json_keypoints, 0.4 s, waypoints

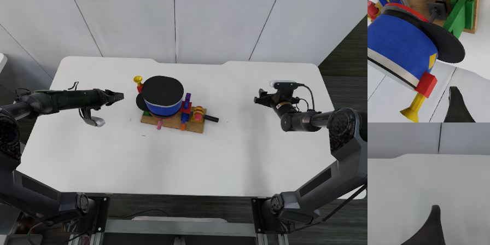R 444 -368 136, 88 -4 -48, -2 -100 4, 68. L 383 242 180, 49 -64 -59, 39 77 -51, 37. Camera -12 3 765, 44 -2 -90, 0 -100 2
{"right": {"points": [338.7, -363.6, 194.1, 444.6, -324.2, 134.6, 442.9, -411.9, 138.1]}, "left": {"points": [323.7, 318.7, 251.0, 394.0, 263.8, 165.8, 371.6, 219.8, 194.9]}}

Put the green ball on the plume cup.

{"right": {"points": [373.5, -482.0, 117.1, 485.0, -466.2, 56.7, 462.4, -551.0, 56.5]}, "left": {"points": [323.7, 318.7, 251.0, 393.8, 263.5, 166.0, 371.6, 220.0, 194.8]}}
